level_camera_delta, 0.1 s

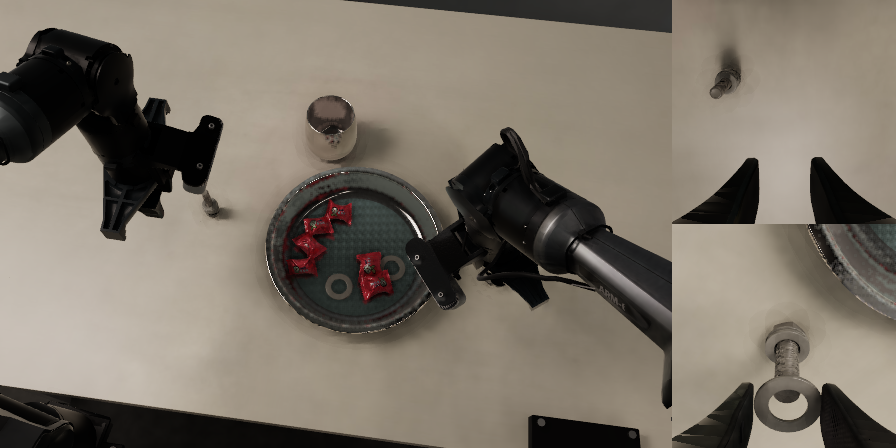R 188 646 259, 26 96 12, -44 1 90, 35. L -207 609 317, 0 100 -1, -17 -1 -99, 27. Camera 741, 0 91 42, 100 0 0

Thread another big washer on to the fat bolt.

R502506499499499500493 L500500500500500500499
